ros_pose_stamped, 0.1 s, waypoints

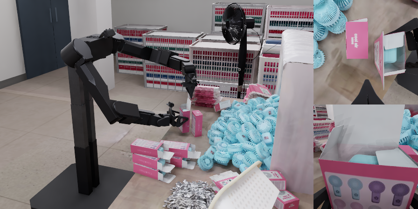R 505 133 110, 75 67 -1, 67 -75 -1, 78. L 533 193 222, 20 -31 -93, -86 -51 -2, 0. Camera 978 -1671 866, -32 88 -34, 94 34 0
right_pose: {position: {x: 0.5055, y: 0.1332, z: 0.1100}, orientation: {x: -0.664, y: -0.251, z: -0.657, w: 0.254}}
right_gripper: {position: 0.0779}
left_pose: {position: {x: 0.5328, y: 0.1933, z: 0.2216}, orientation: {x: 0.852, y: -0.489, z: 0.166, w: 0.085}}
left_gripper: {position: 0.0000}

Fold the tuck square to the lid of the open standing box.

right_pose: {position: {x: 0.5047, y: 0.1333, z: 0.1092}, orientation: {x: -0.664, y: -0.251, z: -0.659, w: 0.249}}
right_gripper: {position: 0.0751}
left_pose: {position: {x: 0.5270, y: 0.1877, z: 0.2192}, orientation: {x: 0.861, y: -0.480, z: 0.149, w: 0.080}}
